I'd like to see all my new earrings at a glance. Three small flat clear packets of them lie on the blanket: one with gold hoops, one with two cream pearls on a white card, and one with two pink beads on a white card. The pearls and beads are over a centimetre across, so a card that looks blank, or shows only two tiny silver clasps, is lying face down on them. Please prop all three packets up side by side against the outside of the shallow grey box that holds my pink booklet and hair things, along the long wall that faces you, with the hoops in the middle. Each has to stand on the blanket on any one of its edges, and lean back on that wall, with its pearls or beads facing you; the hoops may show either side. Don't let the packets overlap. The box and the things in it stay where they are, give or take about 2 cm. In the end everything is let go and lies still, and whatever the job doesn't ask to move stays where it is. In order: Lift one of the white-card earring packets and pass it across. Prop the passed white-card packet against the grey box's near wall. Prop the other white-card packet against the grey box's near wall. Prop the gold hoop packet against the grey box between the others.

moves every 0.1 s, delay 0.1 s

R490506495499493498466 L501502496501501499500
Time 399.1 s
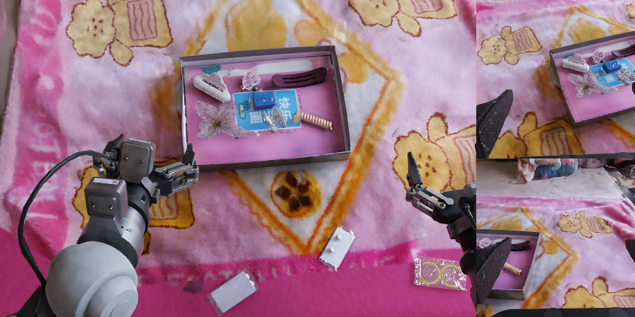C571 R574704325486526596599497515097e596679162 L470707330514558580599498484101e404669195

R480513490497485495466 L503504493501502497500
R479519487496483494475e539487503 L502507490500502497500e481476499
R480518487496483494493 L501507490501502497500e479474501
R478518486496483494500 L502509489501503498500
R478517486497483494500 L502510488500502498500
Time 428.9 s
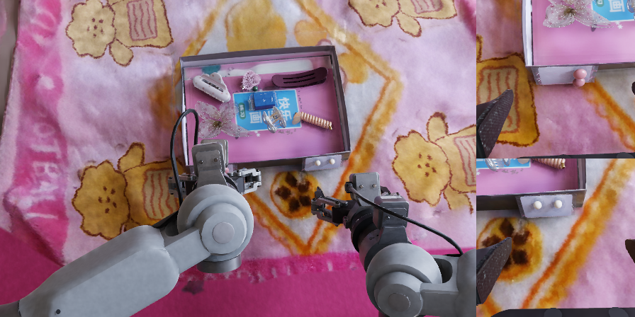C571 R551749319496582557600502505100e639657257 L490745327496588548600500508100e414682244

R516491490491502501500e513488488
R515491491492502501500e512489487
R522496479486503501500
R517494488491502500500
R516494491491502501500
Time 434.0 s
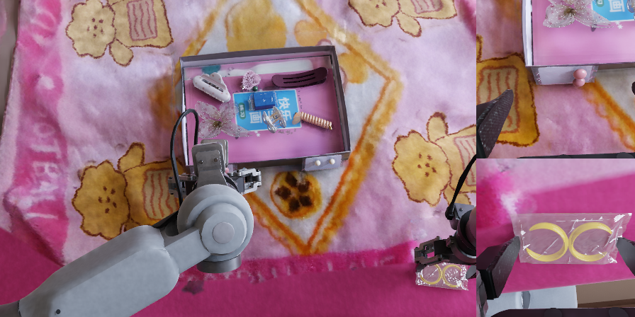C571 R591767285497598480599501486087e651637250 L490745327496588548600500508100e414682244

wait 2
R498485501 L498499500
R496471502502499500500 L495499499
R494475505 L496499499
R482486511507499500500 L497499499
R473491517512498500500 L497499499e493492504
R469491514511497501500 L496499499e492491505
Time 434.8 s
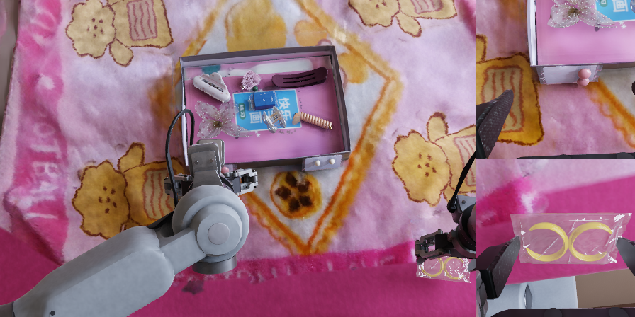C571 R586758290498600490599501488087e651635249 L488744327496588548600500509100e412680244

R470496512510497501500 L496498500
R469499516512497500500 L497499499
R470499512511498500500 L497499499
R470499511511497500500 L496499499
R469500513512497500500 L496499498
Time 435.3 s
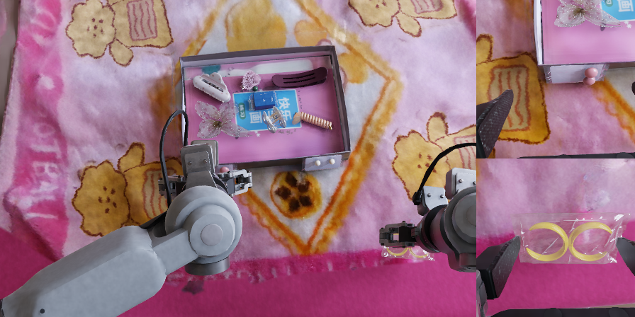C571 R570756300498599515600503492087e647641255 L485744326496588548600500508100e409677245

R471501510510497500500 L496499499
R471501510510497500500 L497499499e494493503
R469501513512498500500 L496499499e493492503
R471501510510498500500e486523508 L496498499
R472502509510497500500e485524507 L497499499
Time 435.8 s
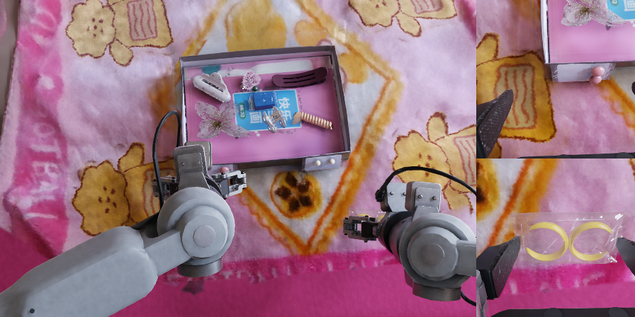C571 R555755308498593536600503497087e640649261 L483743326496588548600500508100e407675244

R470500515513498500500 L497499499
R473501512511498500500 L496499499
R473503510510498500500 L496499499
R472503515512498499500 L496499499
R473503512510498499500 L497499498
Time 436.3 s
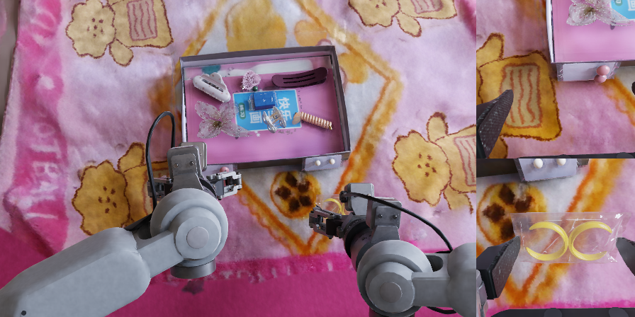C571 R540754317496582556600504502087e630660266 L481743325496588548600500508100e405673244

R475504512510498499500e478523504 L497499498
R473502516512498499500e476525502 L496499499
R475504512510499500500 L496499499
R475503514511499500500 L496499499
R474503516512498499500 L496499499e494493502
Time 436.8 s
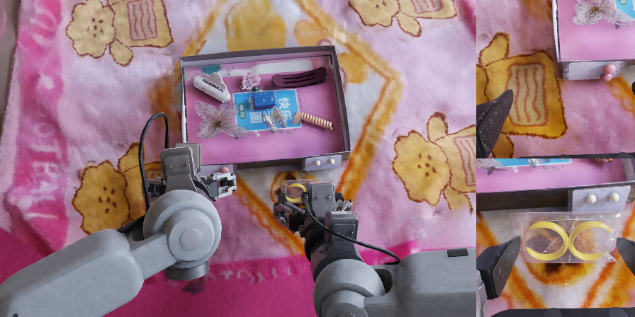C571 R526753325493568573600503506087e617671269 L479742324496588548600500508100e403671243

R475504512510498498500 L496499499e495493502
R480506513509499498500e478521494 L496498499
R481508513509499499500e481521491 L498498499
R486509511507499500500 L497499499
R491506509504499500500
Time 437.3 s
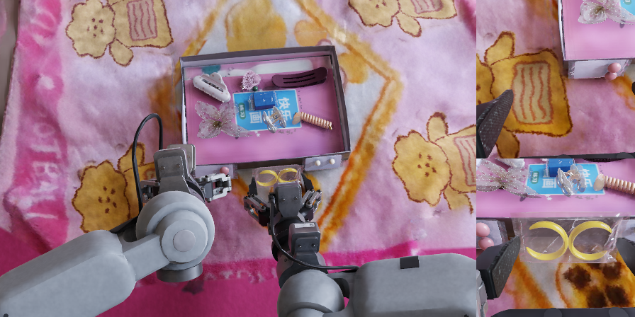C571 R516754332491556583600501510087e608678268 L477742324496588548600500508100e401669243

R497508507 L497499499
R498510506e495509492 L497499499
R500510505e496509491 L496499499
R501508503
R500506503 L499499500
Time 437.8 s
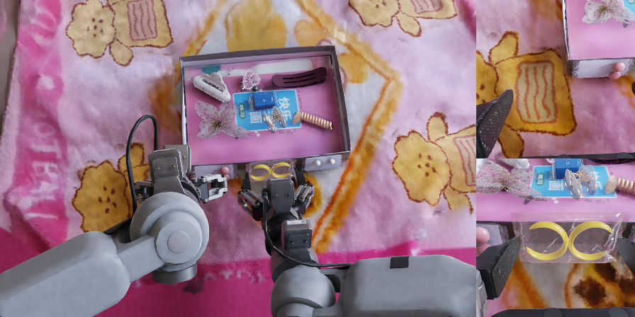C571 R515758335491555583599500510087e605681267 L476741324496588548600500508100e400668242

R499506504 L498499499
R500507504 L497499499
R500507504 L497500499
R500506503e498506493
R501503501e499506493
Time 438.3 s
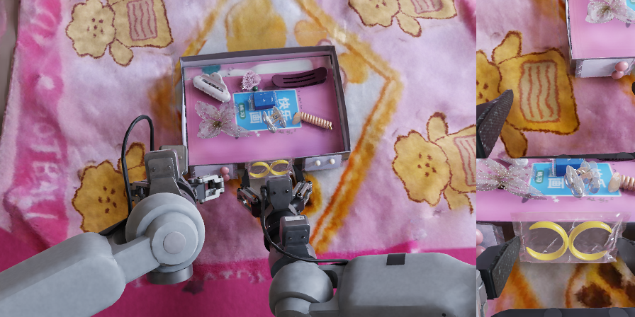C571 R514760337491555583599500510087e604682267 L474741323496588548600500508100e399667242

R501502499 Le498496504
Le498496504
hold
hold
hold
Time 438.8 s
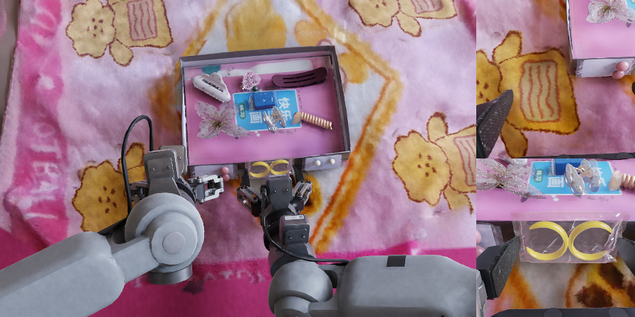C571 R514760337491555583600501510087e604683265 L474741323496588548600500508100e399666242

R501500500501501500514
R501500500501500500514
R499501499500500500511
hold
hold
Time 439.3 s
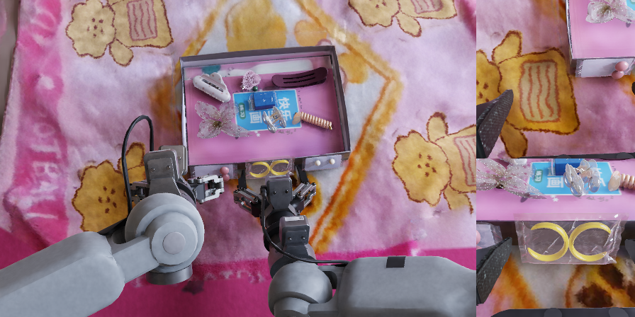C571 R514760337492554584600501509100e605682265 L474741323496588548600500508100e399666242

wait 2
R501492490494500499500
R502485479489500499500
R497462482491500501500
R497451486492500501500
R495441490493499502500e515493496
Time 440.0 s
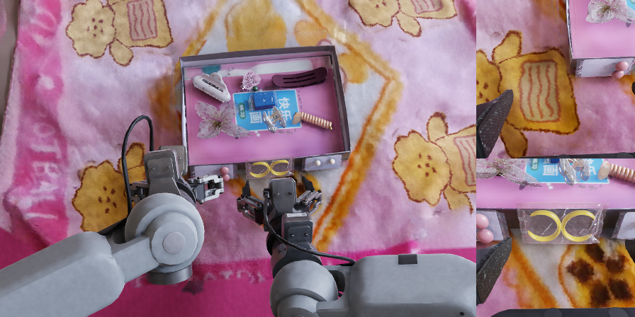C571 R516751328495567574600499509100e609680266 L474741323496588548600500508100e399666242

R496437492494499502500e512497494
R497461494497500502500
R496484499
hold
hold
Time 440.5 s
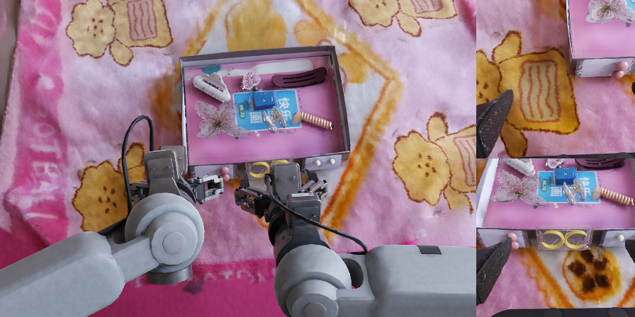C571 R515736326493571570600500509100e612678265 L474741323496588548600500508100e399666242

hold
hold
hold
hold
hold
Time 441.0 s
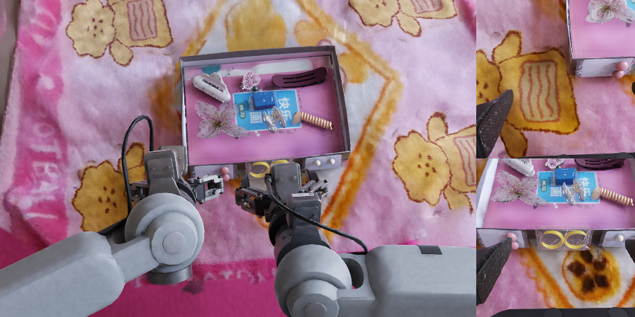C571 R515735326493571570600500509100e613678265 L474741323496588548600500508100e399666242

hold
hold
hold
hold
hold
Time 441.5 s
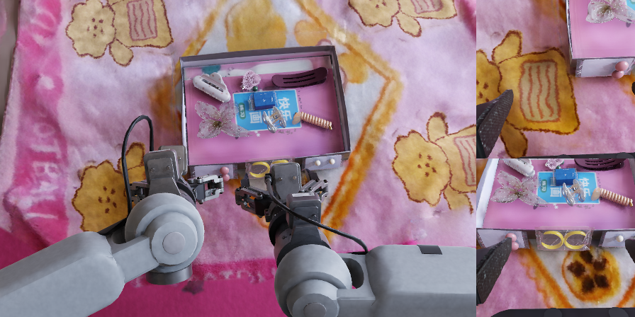C571 R516735326493571570600500509100e613678265 L474741323496588548600500508100e399666242

done
